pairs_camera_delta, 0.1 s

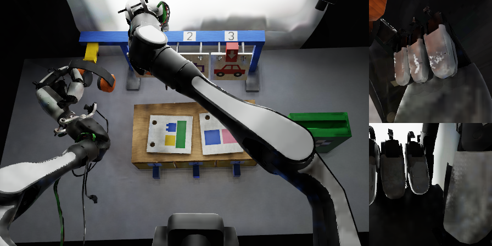R -107 -200 744, -54 27 80, -7 93 -36, 25, tips 40 99 68, 43 48 74, 26 76 4, 40 74 -8, 53 73 -26. L -320 -150 828, 23 -96 -19, -97 -24 8, 6, tips 37 -89 67, 36 -56 69, 20 -73 12, 33 -72 -2, 47 -71 -16. Camera 862, -7 -35 -93

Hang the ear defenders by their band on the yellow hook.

R: position x=+0 y=+0 z=+0 rotation rx=+0.0 ry=+0.0 rz=-0.1 grip=-3 thumb thumb_x=+0 thumb_y=+1 thumb_z=+0 index index_x=+0 index_y=-1 index_z=+0 | L: position x=-1 y=-1 z=-3 rotation rx=+0.4 ry=-0.1 rz=+0.1 grip=-6
